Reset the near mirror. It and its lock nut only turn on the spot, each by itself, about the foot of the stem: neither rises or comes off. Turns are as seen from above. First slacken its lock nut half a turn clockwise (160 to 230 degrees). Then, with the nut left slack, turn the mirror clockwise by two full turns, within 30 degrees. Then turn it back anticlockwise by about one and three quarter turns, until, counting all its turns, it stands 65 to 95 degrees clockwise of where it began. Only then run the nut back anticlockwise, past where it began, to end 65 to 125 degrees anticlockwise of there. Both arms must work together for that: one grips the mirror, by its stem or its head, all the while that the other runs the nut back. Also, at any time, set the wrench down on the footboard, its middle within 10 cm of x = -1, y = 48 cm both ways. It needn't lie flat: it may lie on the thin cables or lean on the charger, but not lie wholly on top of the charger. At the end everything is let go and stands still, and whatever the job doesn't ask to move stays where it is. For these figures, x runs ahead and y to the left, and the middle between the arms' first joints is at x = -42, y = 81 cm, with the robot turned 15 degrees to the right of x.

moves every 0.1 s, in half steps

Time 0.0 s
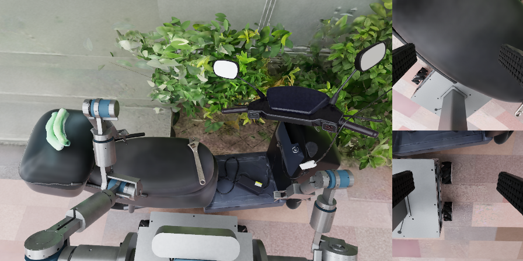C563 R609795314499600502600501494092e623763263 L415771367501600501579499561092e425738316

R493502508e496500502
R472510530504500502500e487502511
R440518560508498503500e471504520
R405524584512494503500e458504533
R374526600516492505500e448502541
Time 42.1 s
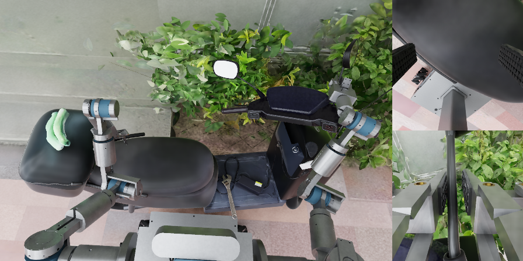C563 R662714427538545580590501457015e610734308 L415771367501600501579499561092e425738316

R509490491516514525500
R509484487520514527492
R507482486522512525492
R505478480522510525495
R502478476521508523500
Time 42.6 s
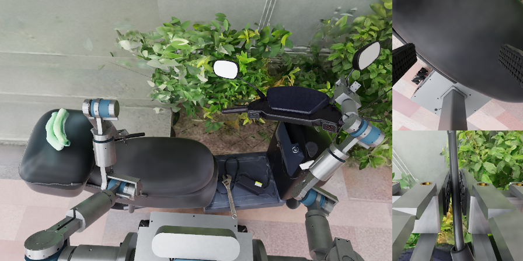C563 R664709423538539584580531449009e606736307 L415771367501600501579499561092e425738316

R501488486513504511500
R502496496
hold
hold
R499490488508500505500
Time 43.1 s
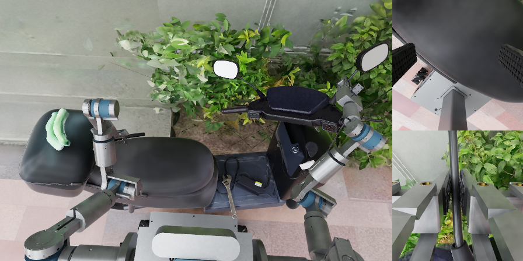C563 R664708421537537585578537450009e605738306 L415771367501600501579499561092e425738316

R499482476515500511500
R496482474514498507500
R495484476512498501500
R495488480508498500500
R491490483508496498500
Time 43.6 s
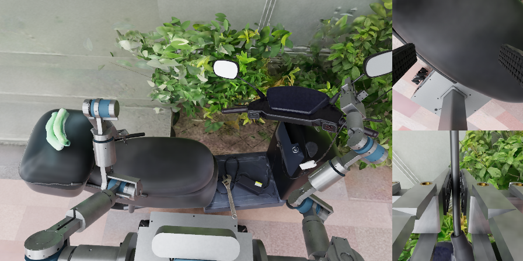C563 R664704415535529589577546455009e604743302 L415771367501600501579499561092e425738316

R489490479508494494500
R489488477507494492500
R489490479505494492500
R487492479503494486500
R483492479503492482500
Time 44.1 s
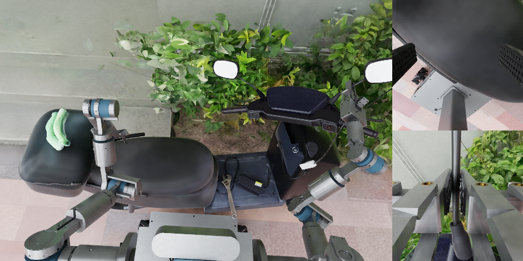C563 R661701409532521592582542462008e605749295 L415771367501600501579499561092e425738316

R481492479503492480500
R483494481503492480500
R483496481501494478507
R479498481498494474507
R477498481498492474505e525524458
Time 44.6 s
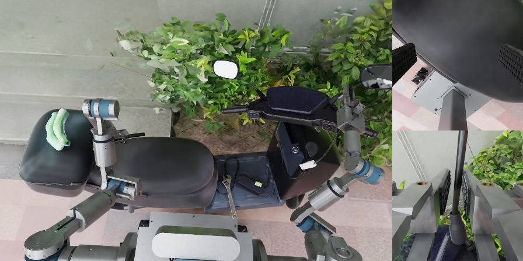C563 R657699404530514594591526467014e608755287 L415771367501600501579499561092e425738316

R475498484498492472500e527522458
R473500486498494470500
R475500488498496472500
R473502490496494470500
R469504492494494466500
